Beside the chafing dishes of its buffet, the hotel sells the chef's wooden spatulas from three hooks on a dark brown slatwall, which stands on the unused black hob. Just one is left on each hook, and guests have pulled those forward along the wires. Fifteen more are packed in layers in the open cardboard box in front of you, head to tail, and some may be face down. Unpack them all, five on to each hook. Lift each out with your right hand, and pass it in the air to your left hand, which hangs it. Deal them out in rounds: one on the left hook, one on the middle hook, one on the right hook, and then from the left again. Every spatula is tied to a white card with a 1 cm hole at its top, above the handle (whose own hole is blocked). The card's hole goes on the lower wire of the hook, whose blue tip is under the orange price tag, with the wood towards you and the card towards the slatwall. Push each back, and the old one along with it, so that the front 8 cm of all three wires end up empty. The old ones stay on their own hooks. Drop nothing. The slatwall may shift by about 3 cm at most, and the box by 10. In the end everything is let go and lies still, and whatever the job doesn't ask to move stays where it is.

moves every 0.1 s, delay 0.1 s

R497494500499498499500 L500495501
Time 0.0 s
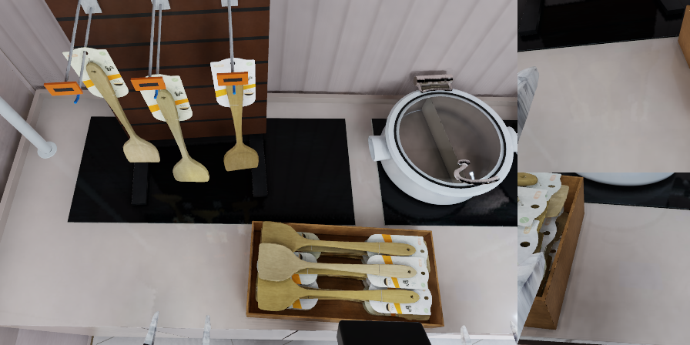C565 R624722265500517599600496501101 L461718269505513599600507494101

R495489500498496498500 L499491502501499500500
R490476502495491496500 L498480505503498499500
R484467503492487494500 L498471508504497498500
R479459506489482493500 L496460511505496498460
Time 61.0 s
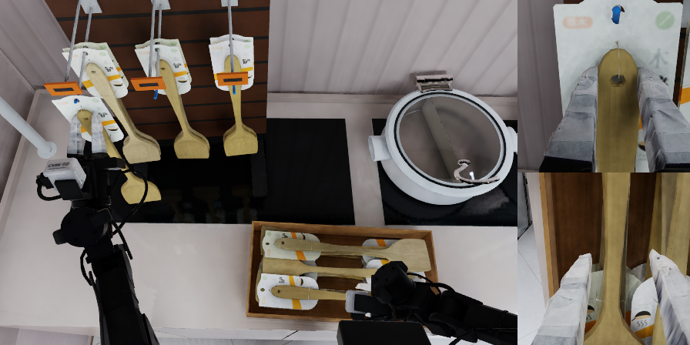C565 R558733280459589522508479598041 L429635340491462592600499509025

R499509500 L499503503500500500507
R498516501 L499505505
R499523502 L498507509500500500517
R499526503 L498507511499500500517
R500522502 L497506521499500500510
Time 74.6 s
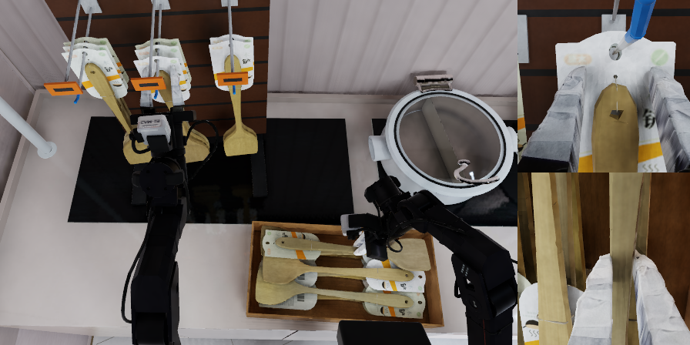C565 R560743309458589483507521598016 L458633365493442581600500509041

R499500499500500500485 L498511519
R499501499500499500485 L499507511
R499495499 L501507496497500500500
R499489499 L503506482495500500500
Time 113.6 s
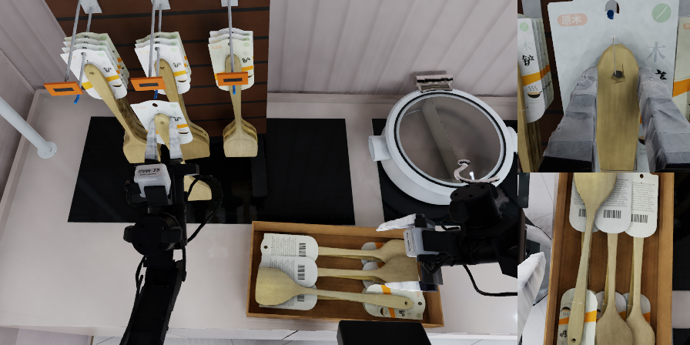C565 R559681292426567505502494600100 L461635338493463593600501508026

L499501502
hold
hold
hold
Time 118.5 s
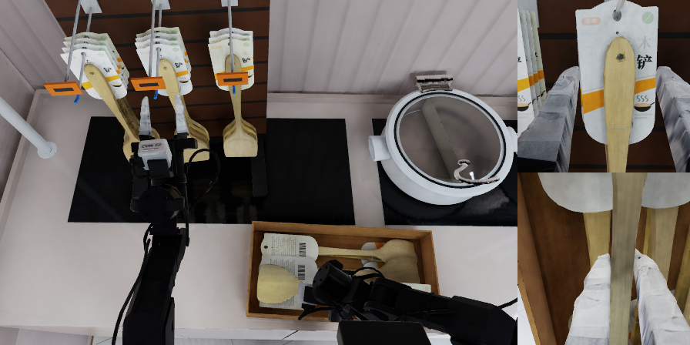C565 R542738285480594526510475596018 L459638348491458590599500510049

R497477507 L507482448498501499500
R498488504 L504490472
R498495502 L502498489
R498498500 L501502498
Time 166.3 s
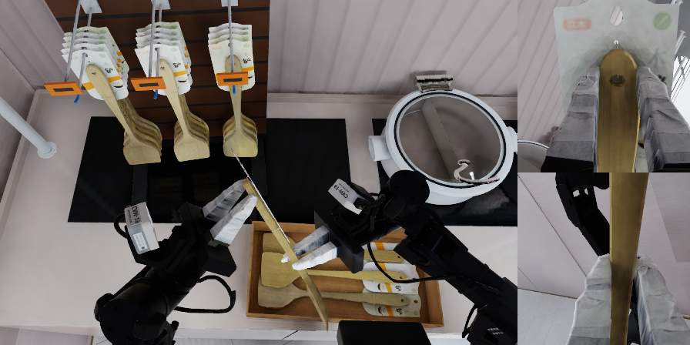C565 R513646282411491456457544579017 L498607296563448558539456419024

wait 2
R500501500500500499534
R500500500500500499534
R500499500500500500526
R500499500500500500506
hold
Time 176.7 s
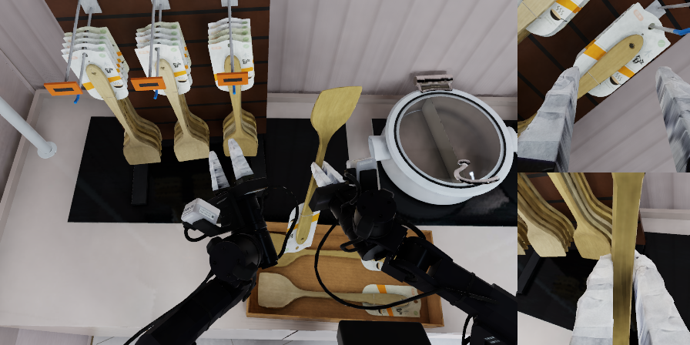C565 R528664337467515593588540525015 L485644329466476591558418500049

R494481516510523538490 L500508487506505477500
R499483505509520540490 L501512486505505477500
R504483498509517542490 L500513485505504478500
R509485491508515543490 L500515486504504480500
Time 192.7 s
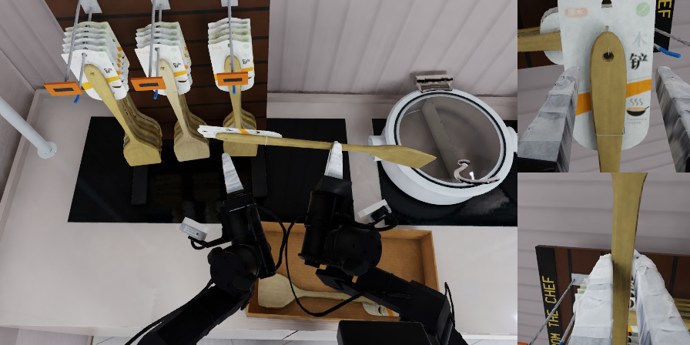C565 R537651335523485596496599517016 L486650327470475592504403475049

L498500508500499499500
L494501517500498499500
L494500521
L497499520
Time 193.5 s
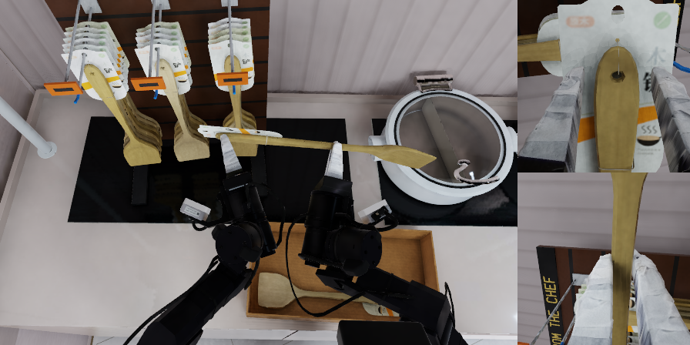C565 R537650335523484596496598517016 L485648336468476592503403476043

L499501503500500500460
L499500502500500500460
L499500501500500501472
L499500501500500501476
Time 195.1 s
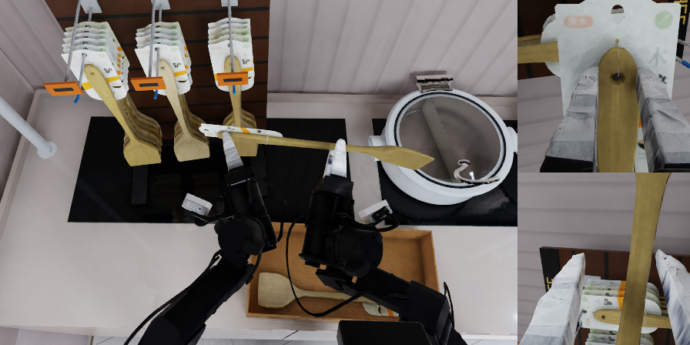C565 R537650335523484596495598518049 L485649338468477592504403477025

hold
R500501497
R501502494
R502501487501499496500 L496500499501499500490
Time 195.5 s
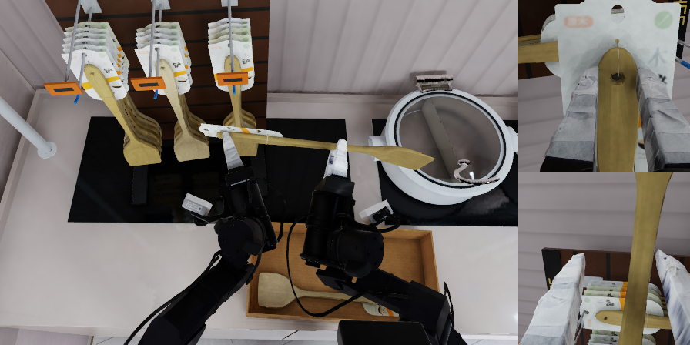C565 R537650334523484596495598518049 L485649338468477592504403477025

R503499483501498493500 L492501500500497500490
R501487494504494479500 L472507500497488502490
R497479507506490464500 L453513500495479504490
R497483516505487456500 L443513497495476505490
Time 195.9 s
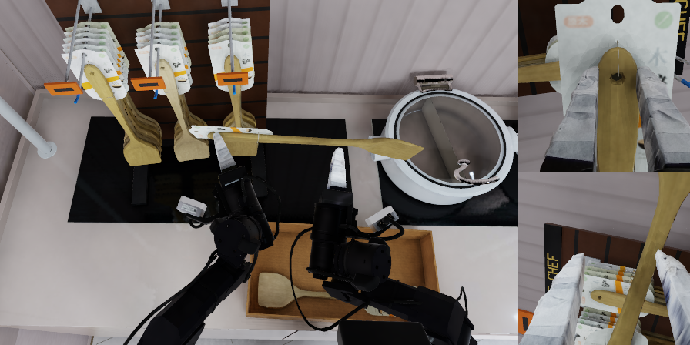C565 R536647330512475596515596523049 L479650338459477588507403478025

R496488519503485454500 L442511495495477506490
R498495512502483454540 L449503490494483510490
R500499506502481455540 L455496486494488513490
R506497494503480457537 L470482479495498518490
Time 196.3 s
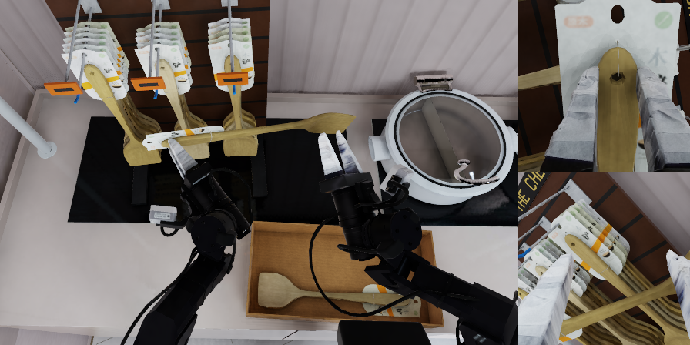C565 R532642335470476592564567539074 L458654336439478576524403491025

R511494485505480459517 L482472476495506522490
R516494475508479462506 L497468472495511527490
R520499471509478463500 L506468470494512531490
R522521470506477462500 L510475475493509532490
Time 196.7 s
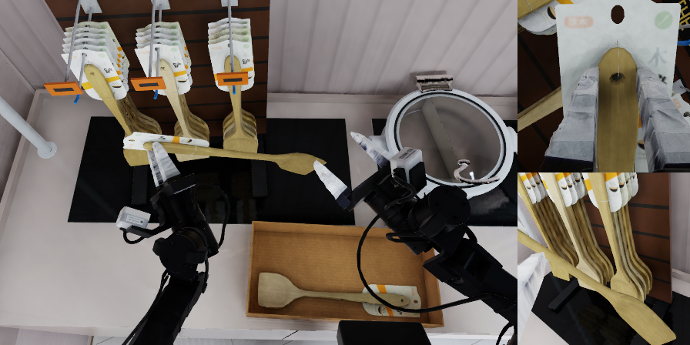C565 R534643328433500575573517566100 L456645330460466585557418494025

R525536469504477462500 L510480481493505533490
R528552466498476464500 L508485491493500533490
R531560463493475467500 L505488499494495533490
R536556460490476473500 L502490508495493531490
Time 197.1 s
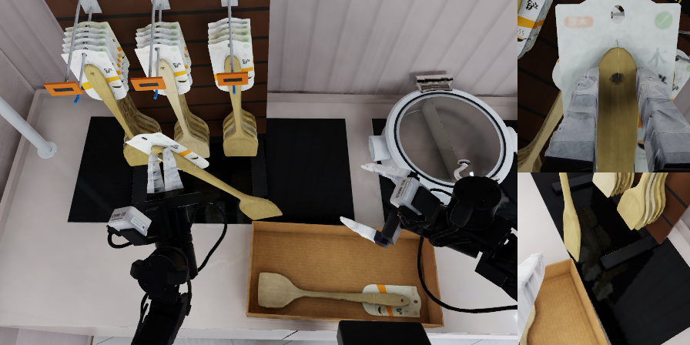C565 R543660313420538546542482589100 L461638325483461591589454497025

R537551456487476478500 L501494514495492529490
R533535460488481485500 L498496524496492524490
R527524466489486490500 L497501534495493520490
R516511481494493495500 L496504534496495511490
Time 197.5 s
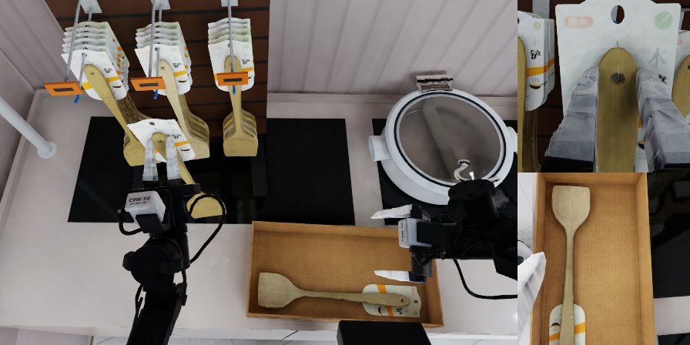C565 R556678296425565511507490599100 L461633329490459591599492507025

R507504493497498498500 L496507530497498503490
L498507519
L498506510
L499504505
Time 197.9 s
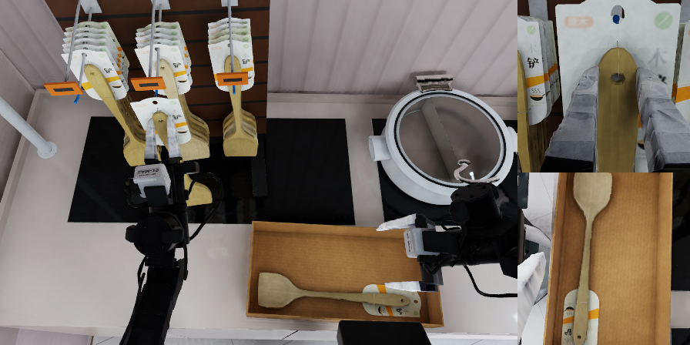C565 R558680292426567506502494600100 L460635338490461592599499510025

hold
hold
L500502502
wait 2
R495511503498501497489 L500500501
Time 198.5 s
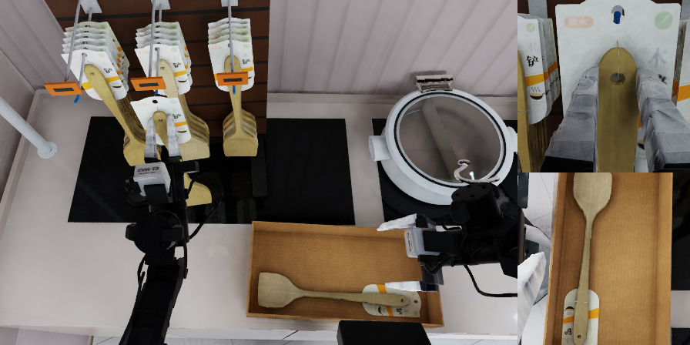C565 R559680292426567506502494600100 L460635338490461592599499511025

R490523505496501494489 L500500502
R479549504492501487481 L500500503
R472570504489501481487 L500501505
R469586496488499476481 L500501505
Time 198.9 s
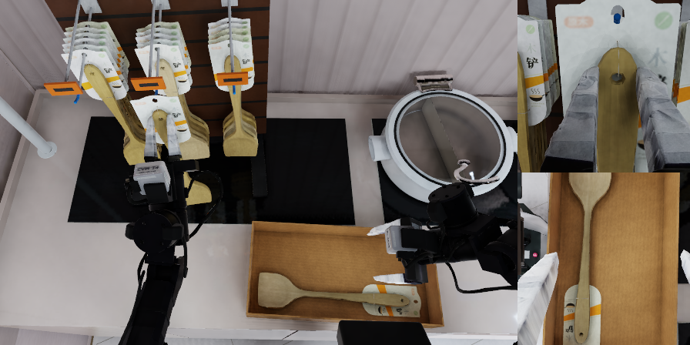C565 R554691294434575504504499600081 L460635339490461591599499511025

R470593491489499473487 L499502505
R476588483492499475481 L499502505
R481581481495498476487 L499502505
R490565481497497480481 L500502505
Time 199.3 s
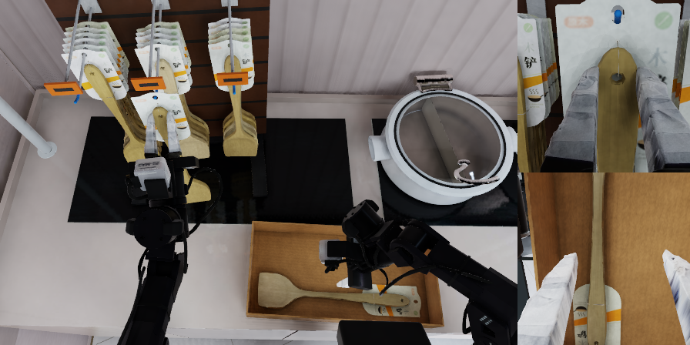C565 R544726292465593493507510599056 L460635341490461592599499511025

R493551484499498485487 L500502505
R497534489499499490494 L500502503
R498524492499498493500
R499514497500499496500
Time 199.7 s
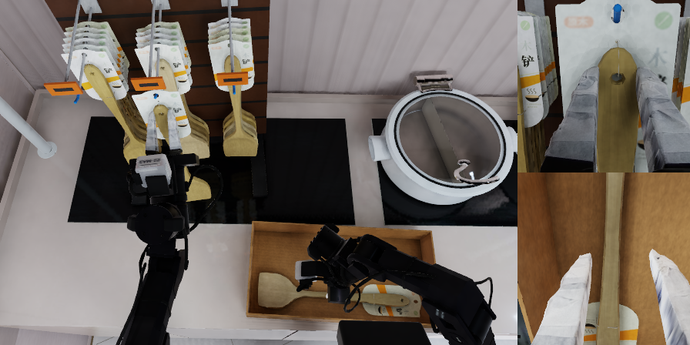C565 R542744287484598490506511599041 L460636342490461592599499511025

R499508498
R499504499
R499502498
R499501499
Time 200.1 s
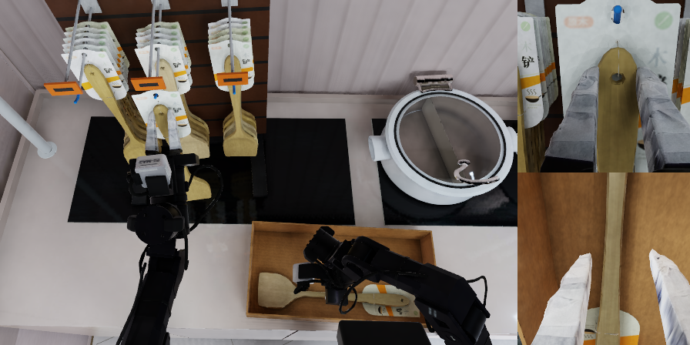C565 R542747286486598490506511599041 L460636342490461592599499511025

R499501499
R499501499
hold
hold
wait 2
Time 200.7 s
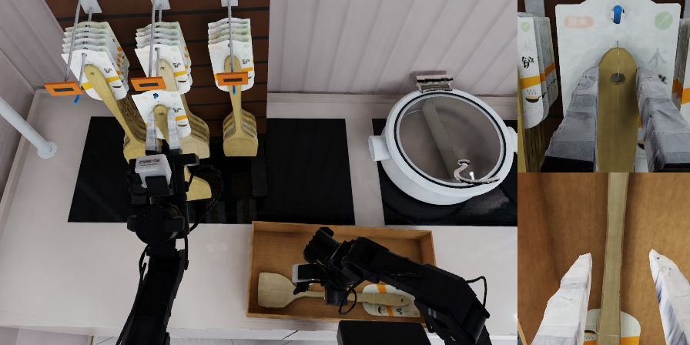C565 R542747286486598490506511599041 L460636342490461591599499511025

hold
R500508498 L499502503500500500507
R500516497 L499505505
R501522495 L499506509500500500518
R501524495 L499506511499500500517
R501521495 L497505521500500501510
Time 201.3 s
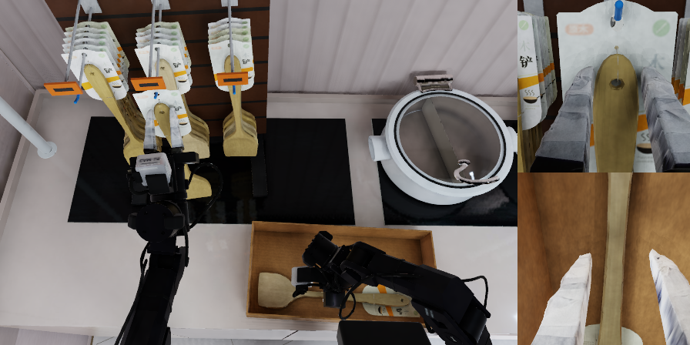C565 R541752285485598491506510599041 L460636344490460591599499510036

R501516496 L496503530
R500509498500500500490 L494503541504499501500
R500504500500500501490 L494505547507500502500
R500502499500500500464 L494509548508500502500
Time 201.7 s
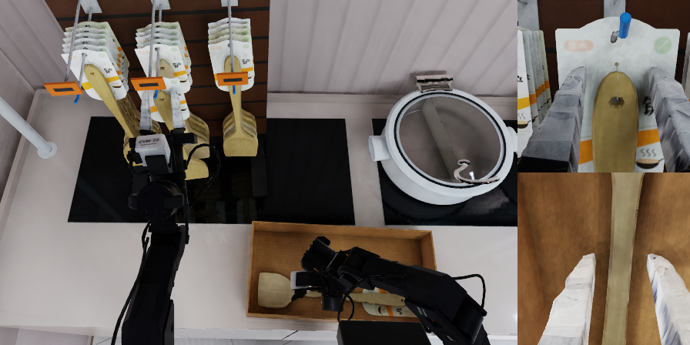C565 R541757284485598491506510599034 L459633353491453588600499510041

R501501499499500500468 L494512546508499502500
R501501499499500500484 L496512537505499501500
R501501500500500500486 L497513530
R501501499500500500486 L498510518
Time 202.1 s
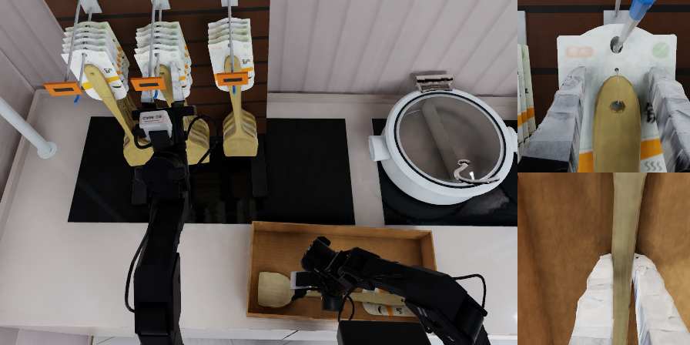C565 R541758284485598491506510599015 L457633367491442581599499510041

R501501500500500499486 L498509512
R501496500 L500508497496500500500
R501490500 L502508484494500500500
R501478500 L505503458492500499509
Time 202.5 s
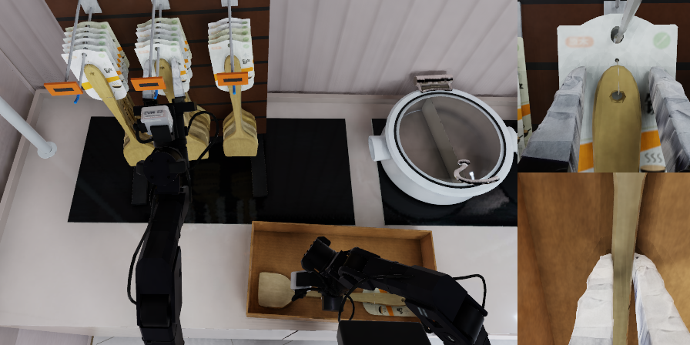C565 R542757284486599490506511599015 L457636368491445583599500510041

R498467502 L508492433492500499509
R496456505 L511482419493500499505
R495452507502500503490 L511478415494500499500
R496454508501500503490 L509479431496501499500
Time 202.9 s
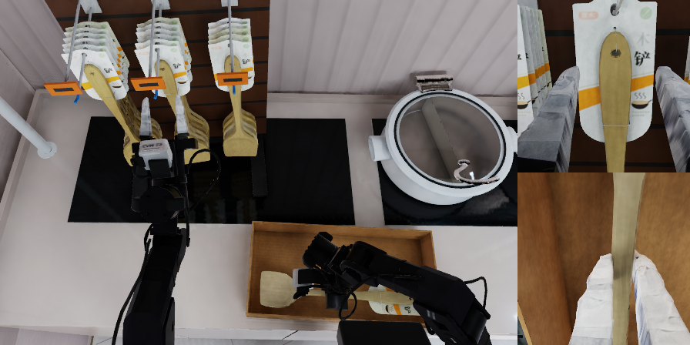C565 R542746284488599489506512599015 L459639348490458590599500511049

R496458508 L506482448498501499500
R497469507 L503488472
R497480506 L502496488
R498490504 L501501497
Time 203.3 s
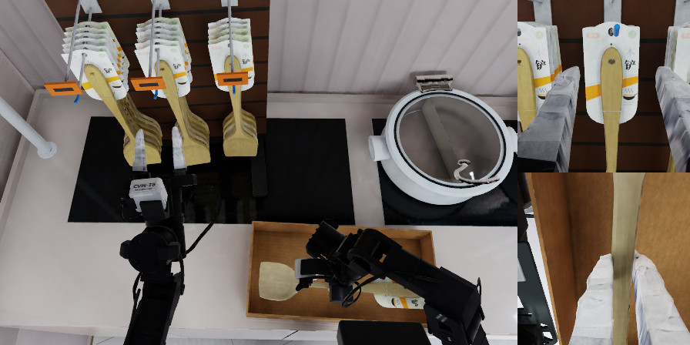C565 R542732286486598490506511599015 L460633331491460591600499510049

R499495503 L501503500
R500497502 L501502500
R500497501 L501502501
R500497501
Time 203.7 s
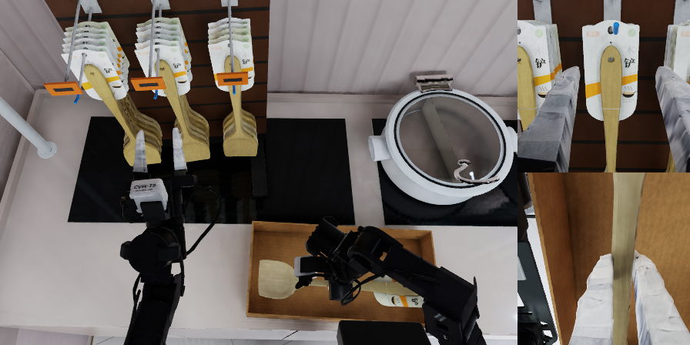C565 R542731287486598490506511599015 L461633331491461592600500510049

R500497501
hold
hold
R497493504504504502490 L500501500500500497500
R495487508507507503490 L500502500500500494500
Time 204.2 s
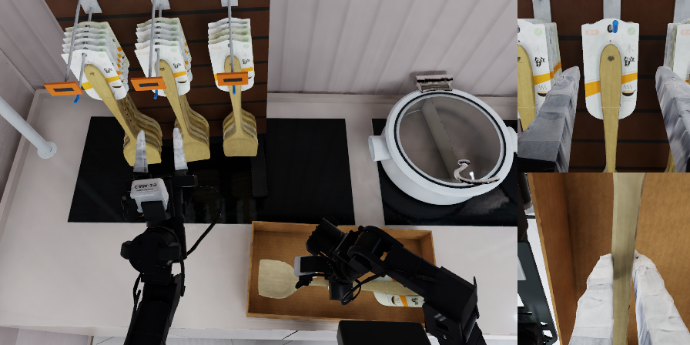C565 R541731287485599491508510599015 L460634331490461592599499510049

R489470517513514509490 L503505501500501488500
R483458522518519514490 L504508501500501483500
R479443529522524521490 L507510500500502480500
R479435532522528525490 L508510500501502479500
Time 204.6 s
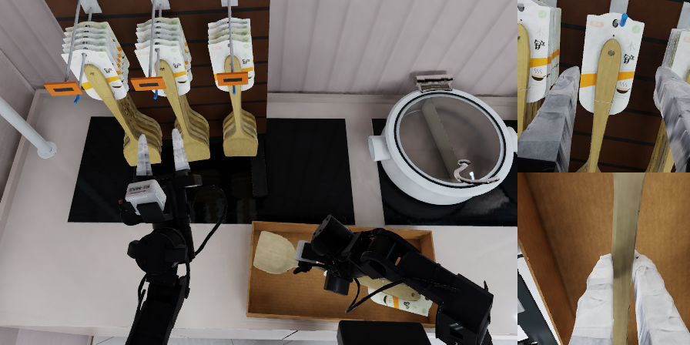C565 R537719295474596514531494595015 L460635331482464592597480511049

R481432535520529528490 L511511499501502479500
R481432536519529530490 L513511499501503479500
R483433538517530533490 L515510498501504480500
R484434538516529535490 L515509496502503481500
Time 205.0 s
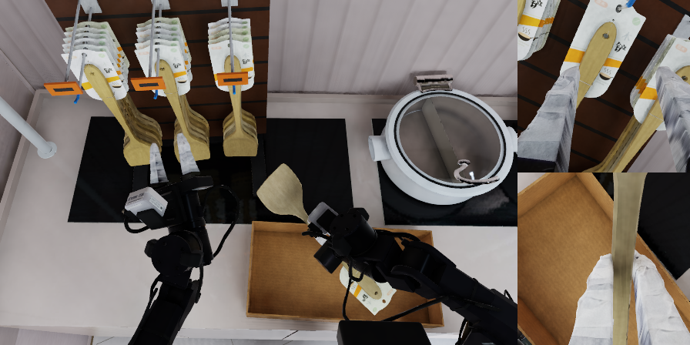C565 R530694311458572555572490568015 L463639330473470591586450509049

R488439540515528536490 L517508495502504482500
R488443540514528538490 L519507494502504482500
R491453538513527539490 L519506493502504482500
R492461536513525539490 L521505493502506482500
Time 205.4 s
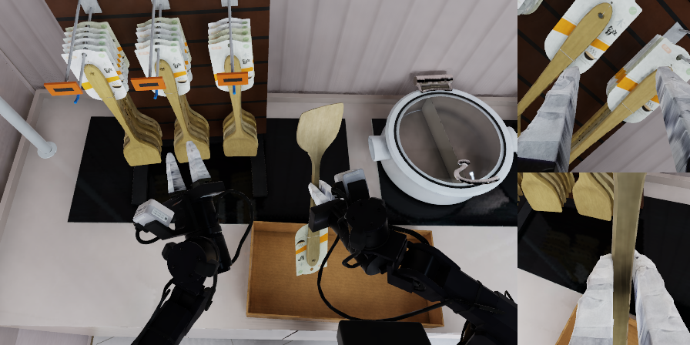C565 R527668328460533586591524533015 L468642327468475592569428505049

R496470530512523539490 L521504492502506483500
R499474524512521540490 L520504492503505483500
R505478514511519542490 L520504492504505481500
R509480506511518544490 L520505493503505480500
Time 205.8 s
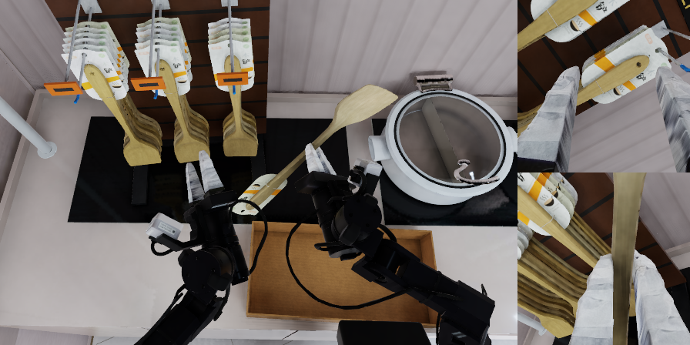C565 R527655340487496599567573512015 L475644323468481593545411497049

R512483496510515545490 L520506496503505481500
R512488489510512545490 L520506498503504482500
R511495486508509539490 L518506502502503483500
R512499485507506536490 L517505506502503485500
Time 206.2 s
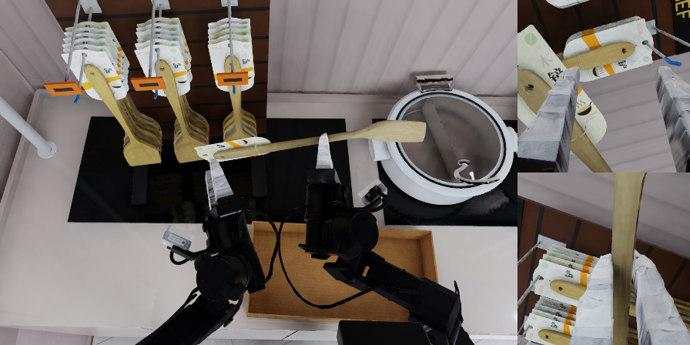C565 R532651339511484598522597514015 L481646321467486593521403493049

R508499488505503524490 L512504511501502491500
R504499492503502513490 L508503515500501495500
R500501496501501505490 L503502511
R500500498 L501501506
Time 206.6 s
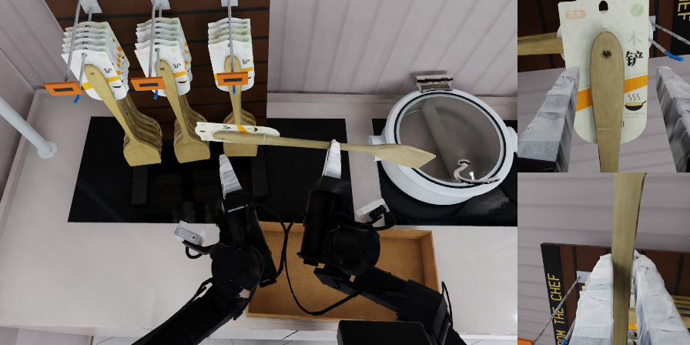C565 R536650335522482596494598519015 L485647324468489594508401492049

L500500502
R499499498
R500498498
R500499498
hold
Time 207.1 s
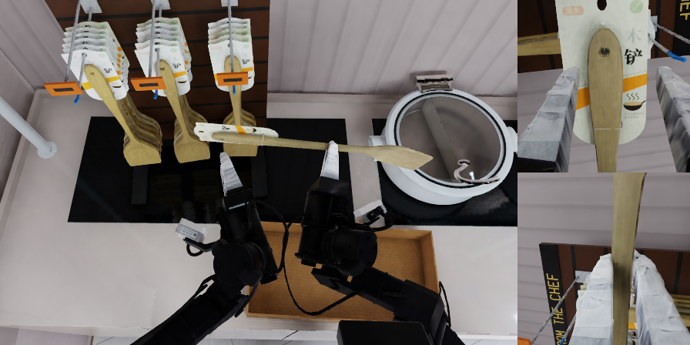C565 R535651335522482596494598519015 L485647325468489594508401492049

hold
hold
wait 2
L496501510
L492503520502499499500
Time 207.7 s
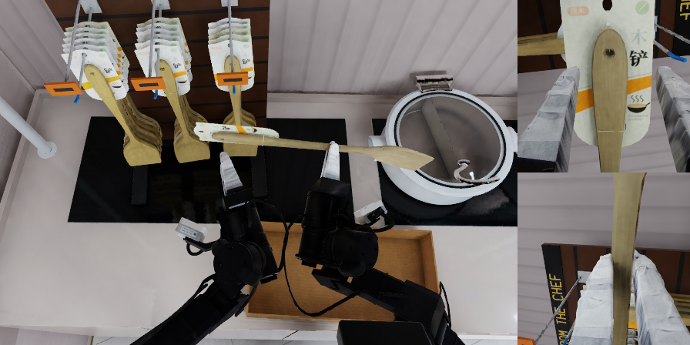C565 R535651335522482596493598520015 L485647326468489594508401491049

L492503523
L496503522
L499501517499499501492
L500500513499500500492
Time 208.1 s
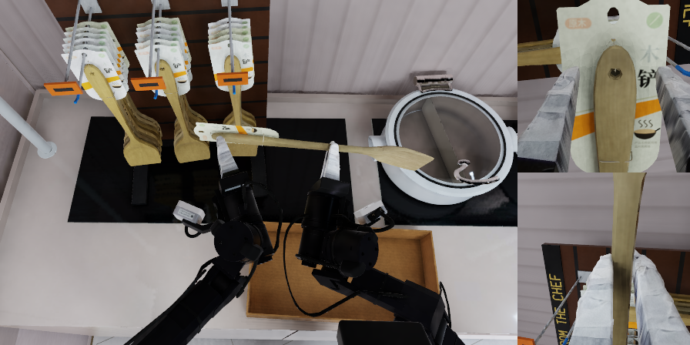C565 R535651335522482596493598520015 L483647333467488594507401490048

L501500509499500500495
L500500505
L500501503500500500460
L500501501500500500460
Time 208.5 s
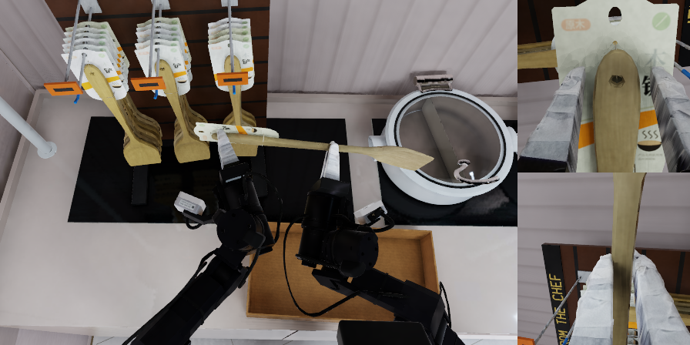C565 R535651335522482596493598520015 L483647337467489594507401490035

L500501500500500500473
L500501500500500501475
L500501500500500501475
L500500500500500500475
